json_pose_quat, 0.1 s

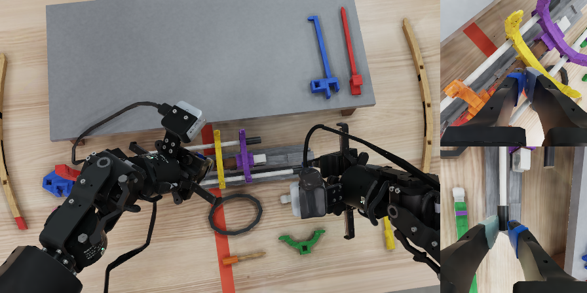R 281 -137 63, 44 45 -78, 87 1 49, 11. L 307 12 69, 22 -60 -77, -64 -68 35, 0. Camera 130 14 824, 26 -3 -97, -12 -99 0
{"right": {"position": [0.281, -0.137, 0.063], "rotation": [0.017, 0.620, 0.711, 0.332], "gripper": 0.011}, "left": {"position": [0.307, 0.012, 0.069], "rotation": [0.266, 0.892, -0.298, 0.210], "gripper": 0.000}}

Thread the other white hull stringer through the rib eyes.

{"right": {"position": [0.281, -0.136, 0.065], "rotation": [0.022, 0.618, 0.711, 0.336], "gripper": 0.007}}
